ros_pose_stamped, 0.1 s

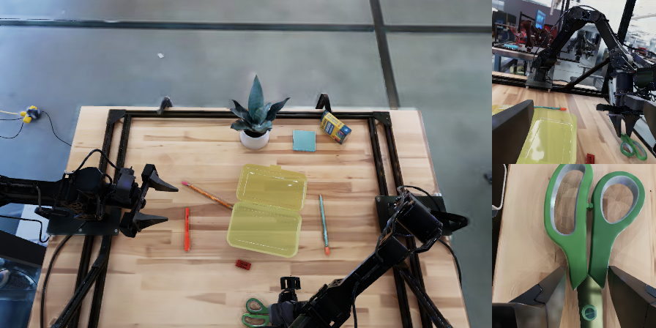R -283 -72 26, -1 49 -87, 100 3 0, 29. L -34 209 232, -17 -98 6, -96 17 20, 80. Camera -301 26 1046, 42 -1 -91, 0 -100 1
right_pose: {position: {x: -0.2826, y: -0.0722, z: 0.0259}, orientation: {x: -0.672, y: -0.696, z: -0.178, w: 0.180}}
right_gripper: {position: 0.0290}
left_pose: {position: {x: -0.0337, y: 0.2092, z: 0.2320}, orientation: {x: 0.493, y: -0.475, z: 0.412, w: 0.601}}
left_gripper: {position: 0.0798}

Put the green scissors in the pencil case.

right_pose: {position: {x: -0.2833, y: -0.0716, z: 0.0416}, orientation: {x: -0.672, y: -0.695, z: -0.178, w: 0.182}}
right_gripper: {position: 0.0000}
left_pose: {position: {x: -0.0337, y: 0.2092, z: 0.2320}, orientation: {x: 0.493, y: -0.476, z: 0.412, w: 0.601}}
